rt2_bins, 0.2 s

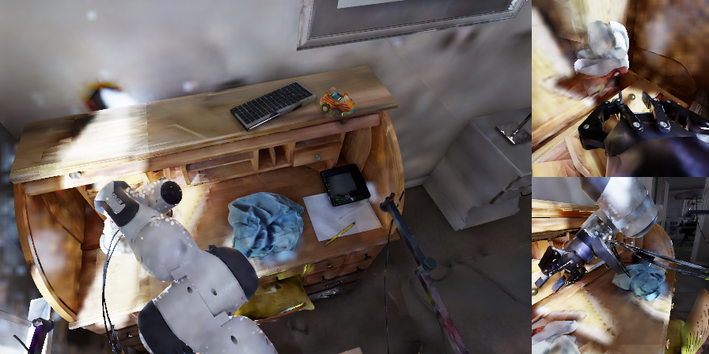R 748 353 404, 47 58 -66, 1 75 66, 45. Camera 67 37 1334, 57 -17 -80, -27 -96 1

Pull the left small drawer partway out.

0 138 135 123 129 129 130 120
